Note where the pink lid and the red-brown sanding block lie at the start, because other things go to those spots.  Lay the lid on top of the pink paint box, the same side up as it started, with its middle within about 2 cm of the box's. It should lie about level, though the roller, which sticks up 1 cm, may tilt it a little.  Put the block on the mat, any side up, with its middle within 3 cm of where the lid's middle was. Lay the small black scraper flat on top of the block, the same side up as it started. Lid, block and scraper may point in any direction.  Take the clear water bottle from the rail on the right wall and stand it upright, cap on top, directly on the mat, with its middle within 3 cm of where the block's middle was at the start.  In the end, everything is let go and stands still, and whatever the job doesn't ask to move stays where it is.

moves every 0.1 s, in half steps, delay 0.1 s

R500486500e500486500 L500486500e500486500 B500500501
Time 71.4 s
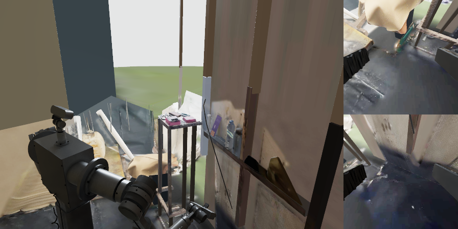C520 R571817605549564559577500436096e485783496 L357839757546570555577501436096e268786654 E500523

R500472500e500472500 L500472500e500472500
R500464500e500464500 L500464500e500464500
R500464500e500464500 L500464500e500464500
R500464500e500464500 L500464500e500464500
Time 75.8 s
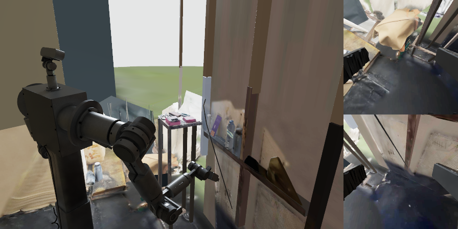C520 R571742605549564559577500436096e485708496 L357764757546570555577500436096e268711654 E500523

R502464499e500464500 L502464499e500464500
R502464499e500464500 L502464499e500464500
R500464500e500464500 L500464500e500464500
R500464500e500464500 L500464500e500466500
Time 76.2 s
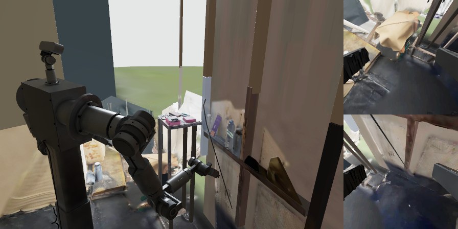C520 R571735604549564559577500436096e485701496 L357757757546570555577501436096e268704654 E500523

R500464500e500466500 L500464500e500466500
R500464500e500464500 L500466500e500464500
R500464500e500464500 L500466500e500464500
R500464500e500464500 L500464500e500464500
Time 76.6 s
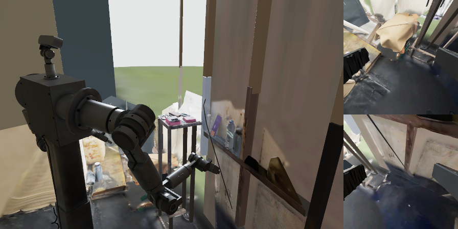C520 R571728604549564559577500436096e485694496 L357750757546570555577501436096e268697654 E500523

R500466500e500464500 L500464500e500464500
R500464500e500464500 L500464500e500464500
R500464500e500464500 L500464500e500464500
R500464500e500464500 L500464500e500464500
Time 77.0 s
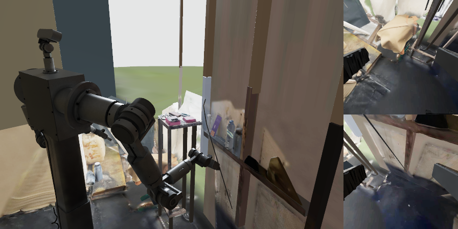C520 R571721605549564559577500436096e485688496 L357743757546570555577501436096e268690654 E500523

R500476500e500476500 L500476500e500476500
R500490500e500490500 L500490500e500490500
Re500498500 Le500498500
Re500498500 Le500498500
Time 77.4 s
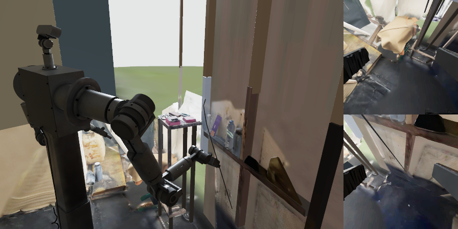C520 R571717604549564559577500436096e485684496 L358739757546570555577500436096e267686655 E500523

Re500498500 Le500498500
Re500498500 Le500498500
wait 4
L490488501500506503500
L480478498499512508500
L462460501499522514500
L449444502497530518500
L432430503498538525500
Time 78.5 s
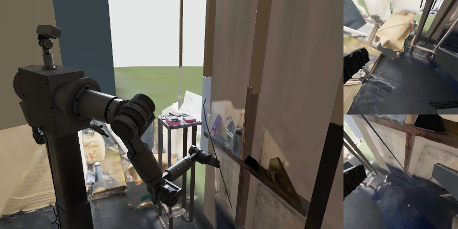C520 R571717604549564559577500436096e485684496 L352733757547574548567505426096e258683664 E500523

L422420504498544528500
L420416505498544528500
L420416505499544527500
L419416507499544527500
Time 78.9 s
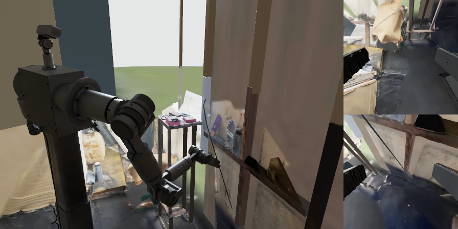C520 R571717604549564559577500436096e485684496 L336717756544585530538513408096e238668686 E500523

L419416507498544528500
L420414508498544528500
L420414508498544528500
L421414507498544528500
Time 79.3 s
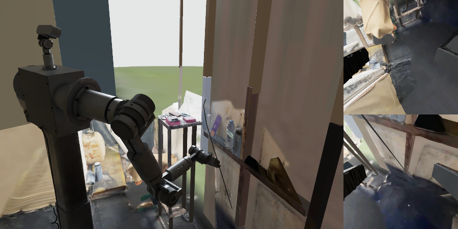C520 R571717604549564559577500436096e485684496 L318699756532594514501515401096e226647705 E500523

L421414507497544527500
L421414507497544527500
L423414508499542527500
L433424508500538524500
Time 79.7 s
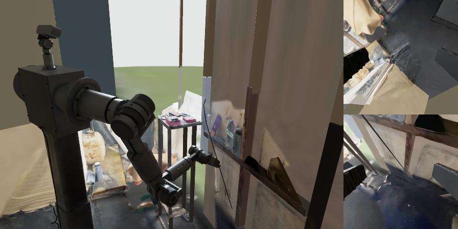C520 R571717604549564559577500436096e485684496 L300682756514599503464508407096e222628716 E500523

L441434505499532520500
L460452505499522514500
L473468505499514508500
L489484502500508503500
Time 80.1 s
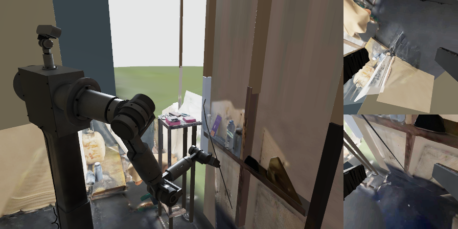C520 R571717604549564559577500436096e485684496 L289670757501600500444500417096e223620720 E500523

L498496501
hold
hold
E690587
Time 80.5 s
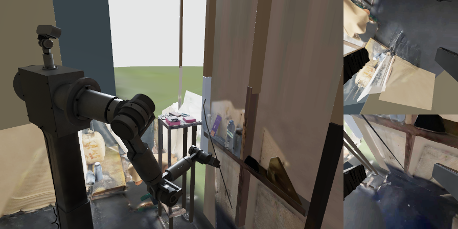C520 R571717604549564559577500436096e485684496 L288669757500600500443500418096e223619720 E504525

E690587
E647544
E576508
E520501
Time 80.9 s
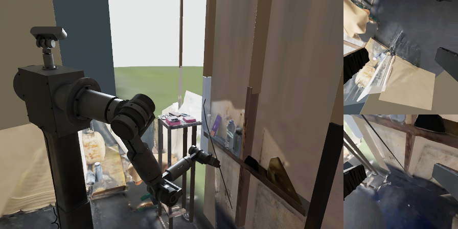C520 R571717604549564559577500436096e485684496 L288669757500600500443500418096e223619720 E534540

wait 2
B504498496
B509496492
B513494488
B517492485
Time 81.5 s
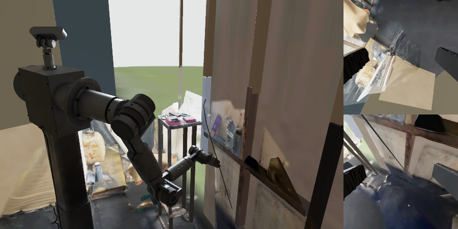C520 R571717605549564559577500436096e486684496 L289669757500600500442500418096e224619721 E538540

B519491484
B520491482
B520491482
B520491482
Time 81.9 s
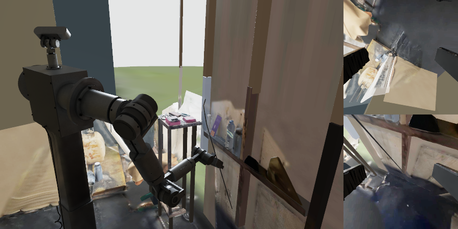C520 R577717601551564557575500434096e488684495 L298669761500600500440500420096e232619726 E538540

B520491482
B520491482
B520490482
B520490482
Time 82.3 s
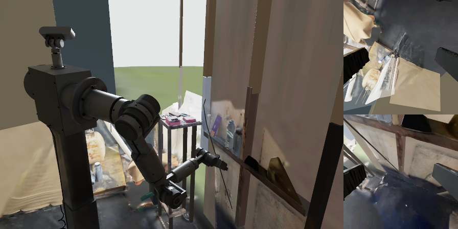C520 R583717597552564556573500432096e491684493 L309669765500600500438500422096e242619732 E538540

B519490482
B519490482
B519491482
B520491482
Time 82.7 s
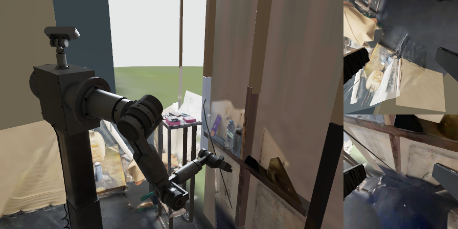C520 R589717592554564554571500430096e494684491 L320669768500600500436500423096e252619737 E538540

B520491482
B520491482
B520491482
B520491482
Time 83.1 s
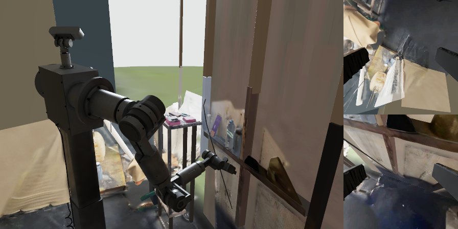C520 R594717587556564553569500427096e496684489 L331669771500600500433500425096e262619742 E538540

B520490482
B520490482
B520490482
B520491482
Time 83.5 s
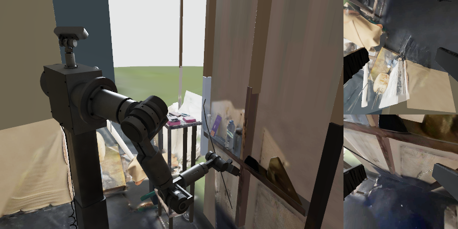C520 R600717581557564551567500425096e499684487 L343669774500600500431500428096e272619747 E538540

B520491482
B520491482
B520491482
B520491482
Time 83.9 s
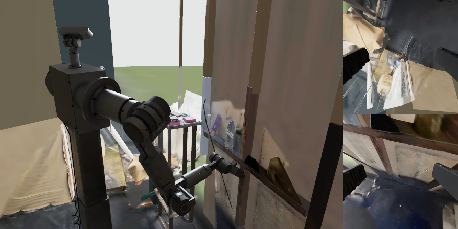C520 R605717576559564549564500423096e502684485 L354669776500600500429500430096e283619752 E538540

B520491482
B520491482
B520490482
B520490482
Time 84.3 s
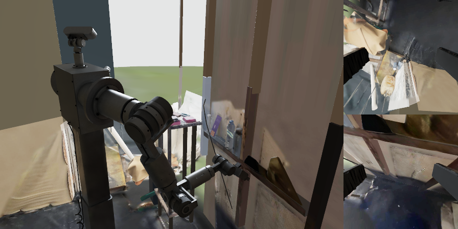C520 R610717571560564547562500421096e504684483 L366669778500600500427500432096e294619756 E538540

B520490482
B520491482
B520491482
B520491482
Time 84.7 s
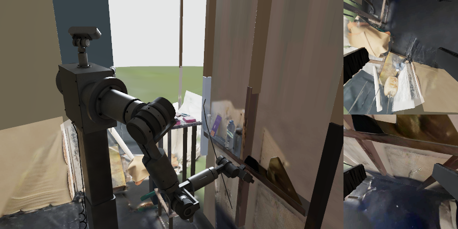C520 R616717565562564545559500420096e507684480 L377669780500600500425500434096e305619760 E538540

B520491482
B520491482
B520491482
B520491482
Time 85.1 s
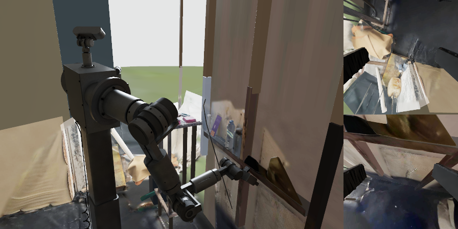C520 R620717559563564543557500418096e509684478 L389669781500600500423500437096e316619764 E538540

B520491482
B520491482
B520491482
B520491482
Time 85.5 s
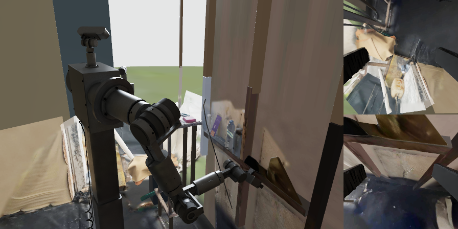C520 R625717553564564542554500416096e511684475 L400669782500600500421500439096e327619767 E538540

B520491482
B520491482
B520491482
B520491482
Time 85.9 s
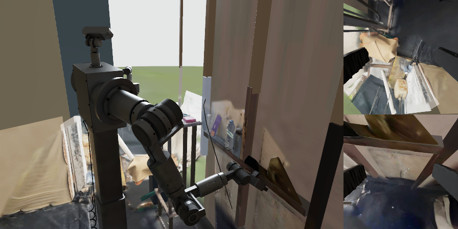C520 R630717547566564540552500414096e513684473 L412669783500600500419500441096e338619770 E538540

B520491482
B520491482
B520491482
B520491482
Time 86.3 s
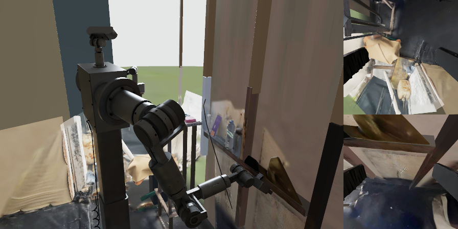C520 R634717540567564538549500413096e515684470 L424669783500600500417500444096e349619772 E538540

B520491482
B520491482
B520491482
B521491482
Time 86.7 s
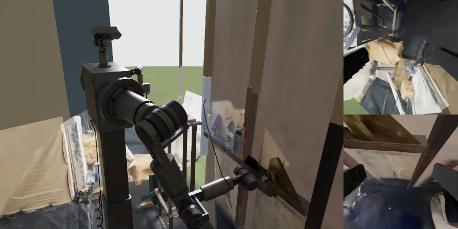C520 R638717534568564535546500411096e518684467 L435669783500600500416500446096e361619774 E538540

B521491482
B521491482
B520491482
B520491482
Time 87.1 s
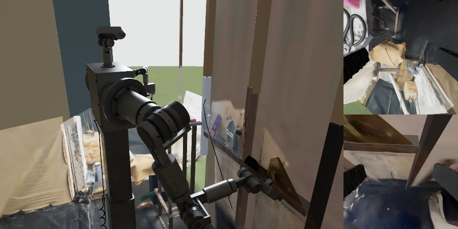C520 R642717527569564533544500410096e520684464 L447669783500600500414500449096e372619776 E538540

B520491482
B520491482
B520491482
B520491482
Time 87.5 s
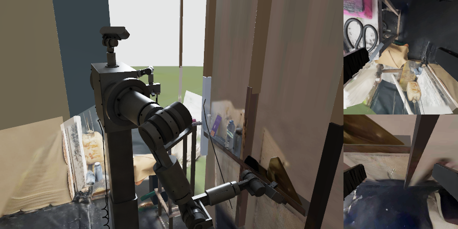C520 R646717521570564531541500409096e521684461 L459669782500600500412500452096e384619778 E538540

B520491482
B521491482
B521491482
B521491482
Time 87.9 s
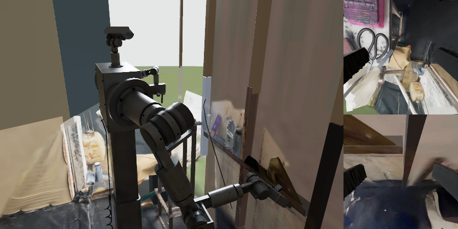C520 R649717514571564529538500408096e523684458 L471669781500600500411500454096e395619779 E538540

B521491482
B520491482
B520491482
B520491482
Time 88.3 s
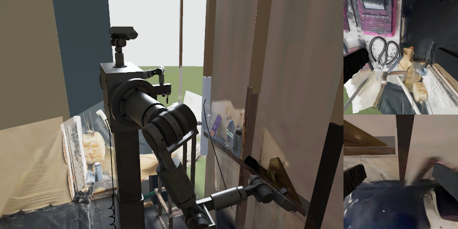C520 R653717507572564527535500406096e525684455 L482669779500600500410500457096e407619780 E538540

B520491482
B520491482
B521491482
B521492482
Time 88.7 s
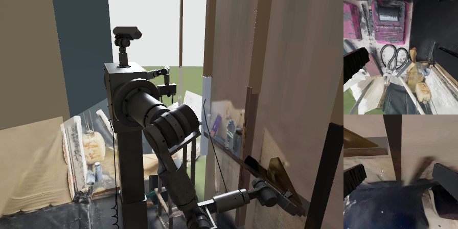C520 R656717500572564525532500405096e527684452 L494669777500600500408500460096e419619780 E538540

B521492482
B521492482
B520491482
B520491482
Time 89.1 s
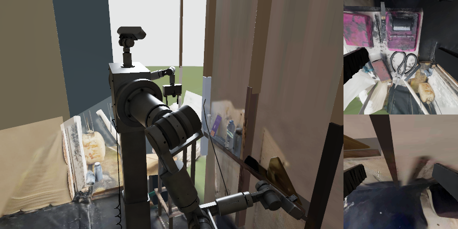C520 R659717493573564522529500404096e528684449 L506669775500600500407500463096e431619780 E538540

B520491482
B520491482
B521492482
B516494486
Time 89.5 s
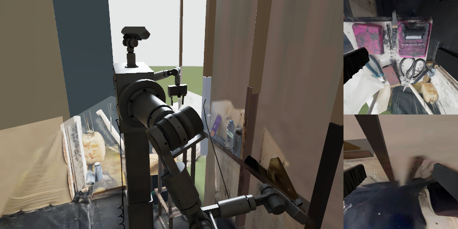C520 R662717486574564520526500404096e530684446 L517669772500600500406500466096e442619780 E538540

B512496491
B507497494
hold
hold
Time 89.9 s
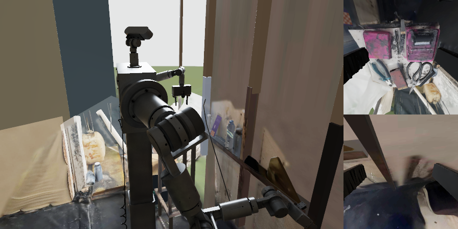C520 R663717481574564518524500403096e530684444 L525669770500600500405500468096e450619779 E538540

hold
hold
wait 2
L505510506
L513520513
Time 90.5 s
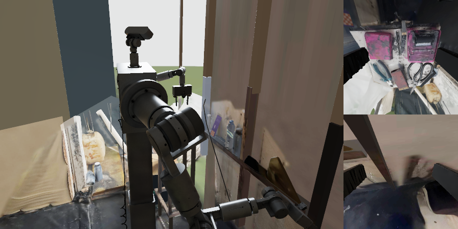C520 R663717480574564518524500403096e530684443 L526669770500600500405500468096e451620779 E538540

L525540521
L535554531
L543568537
L550578542500502500500
